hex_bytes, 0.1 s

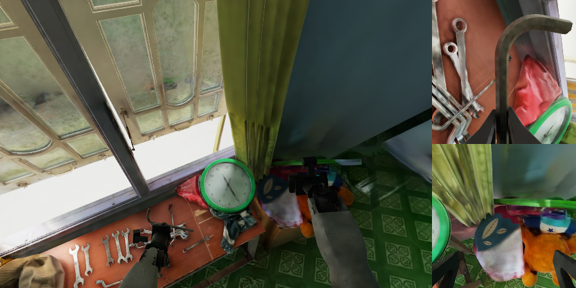R 337 719 449, 7 60 80, 99 -14 2, 89. L -217 894 321, -6 64 76, 12 -75 65, 11. Base. Camera 1002, 0 76 65, 100 0 0

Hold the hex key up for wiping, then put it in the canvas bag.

8008008008008008000337AF7DB7BF78D7B1884FFF800800800
